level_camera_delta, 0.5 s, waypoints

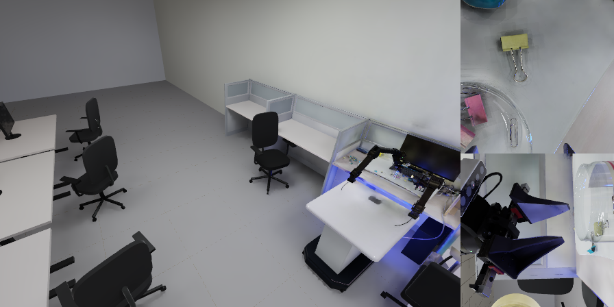R 1863 1374 1709, -18 1 98, -1 100 -1, 30. L 1839 1412 1850, 36 86 -37, -33 -25 -91, 46. Camera 1573, 0 54 84, 100 0 0

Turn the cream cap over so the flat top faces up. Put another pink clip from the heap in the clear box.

R500500500500500500489 L497478434453542419501
